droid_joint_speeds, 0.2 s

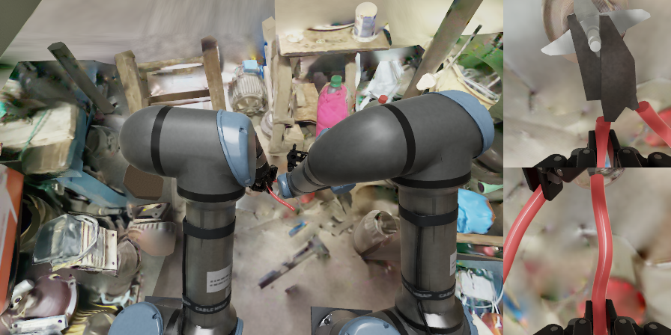R joints -72 -134 -118 -18 100 -63, 521 -152 99, -4 17 -98, 99 -16 -7, 15. L joints -95 -134 -111 -36 73 -49, 494 -24 104, -20 -28 -94, 72 -69 5, 14. Camera 42 -27 1102, 48 7 -87, 6 -100 -4

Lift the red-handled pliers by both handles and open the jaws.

[0.00, 0.00, 0.00, 0.00, 0.00, 0.00, 1.00, 0.00, 0.00, 0.00, 0.01, 0.00, 0.00, 1.00]
